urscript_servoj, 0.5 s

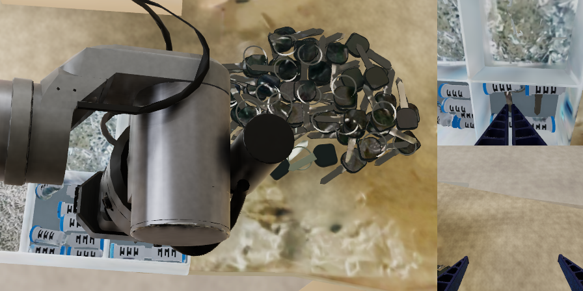R joints -23 -39 -9 -105 -46 66 -96, 542 -318 146, 80 21 -57, 26 -96 1, 103. L joints -83 32 -81 -98 78 86 2, 295 44 18, 0 13 -99, 1 -99 -13, 6. Camera 151 7 854, 27 -4 -96, 5 -100 6
servoj([-0.4066, -0.6800, -0.1608, -1.8308, -0.7981, 1.1604, -1.6696]) # right
rq_move(0) # right
servoj([-1.4507, 0.5588, -1.4085, -1.7170, 1.3603, 1.5092, 0.0332]) # left
rq_move(240) # left

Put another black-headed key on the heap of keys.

servoj([-1.4569, 0.3949, -1.2976, -1.0101, 1.7466, 1.7139, 0.6115]) # left
rq_move(255) # left
